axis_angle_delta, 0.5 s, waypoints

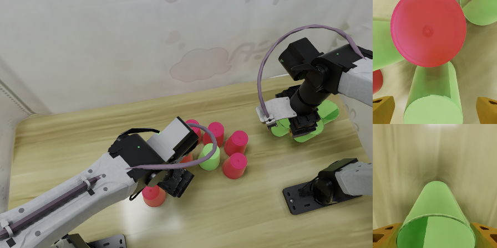R 195 -268 81, 0 1 -100, 100 0 0, 58. L 144 69 74, 12 -15 -98, -77 -64 0, 73. Camera -5 61 713, 37 -10 -92, -25 -97 0

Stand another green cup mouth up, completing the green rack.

right position: -0.1 1.7 4.6; rotation: 0.64 -0.57 -0.52 7.3; gripper: 7.8
left position: 0.5 -1.0 5.0; rotation: -0.94 -0.32 0.14 3.5; gripper: 3.5
